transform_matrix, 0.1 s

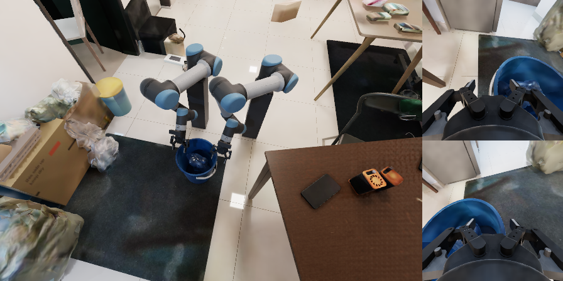R 516 -257 -391, 69 3 -72, -14 -98 -17, 85. L 528 32 -395, 68 -18 -71, -9 -98 16, 85. Camera 1096 117 830, -50 -12 -86, -23 97 0
right matrix: 0.709 -0.135 0.692 0.516 -0.217 -0.976 0.031 -0.257 0.671 -0.172 -0.721 -0.391; gripper: 0.085
left matrix: 0.729 -0.086 0.679 0.528 0.049 -0.983 -0.177 0.032 0.683 0.162 -0.712 -0.395; gripper: 0.085

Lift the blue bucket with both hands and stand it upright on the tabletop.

right matrix: 0.693 -0.110 0.712 0.510 -0.201 -0.979 0.044 -0.265 0.692 -0.174 -0.700 -0.391
left matrix: 0.722 -0.080 0.687 0.526 0.058 -0.983 -0.176 0.021 0.689 0.167 -0.705 -0.394
